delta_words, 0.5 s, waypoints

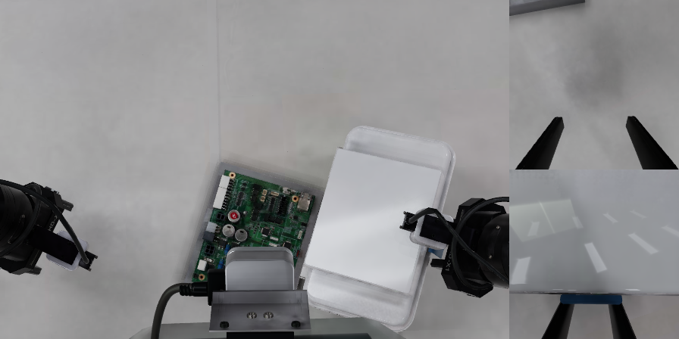R 259 1053 59, -37 92 11, 29 0 96, 43. L -295 1116 76, 24 96 -11, -42 1 -91, 87. Camera 1175, 0 99 15, 100 0 0

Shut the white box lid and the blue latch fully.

R right 9 down 58 near 4 tipaway 1 tipleft 5 close 2 L right 1 up 1 tipaway 0 open 1
